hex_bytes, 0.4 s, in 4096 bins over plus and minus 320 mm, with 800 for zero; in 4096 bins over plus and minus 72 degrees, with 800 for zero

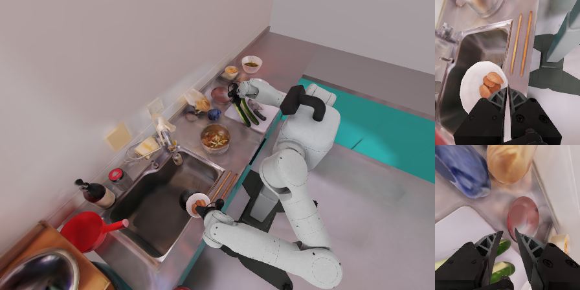R 86 905 1039, -38 78 50, -16 -58 80, 30. L -46 894 255, -18 86 48, 87 37 -34, 3. Camera 993, 0 82 58, 100 1 0

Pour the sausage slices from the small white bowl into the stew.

800800800800800800A088A87A67F6800800800FFF
